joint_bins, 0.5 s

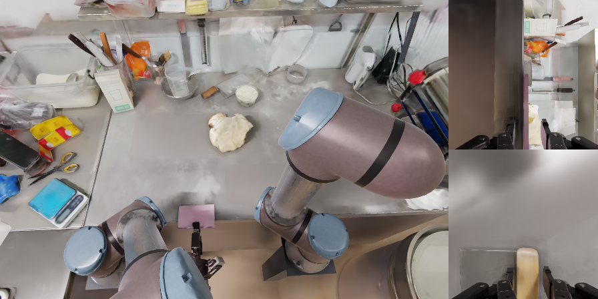R joints 54 -90 141 -144 -90 -8, 371 -437 32, 5 -3 -100, 47 88 0, 37. L joints -55 -50 136 -86 -56 -90, 100 52 6, 100 0 1, -1 -1 100, 34. Camera -143 -31 923, 53 -3 -85, -6 -100 0

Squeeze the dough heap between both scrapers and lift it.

128 130 128 125 128 128 108 128 128 128 128 128 128 100
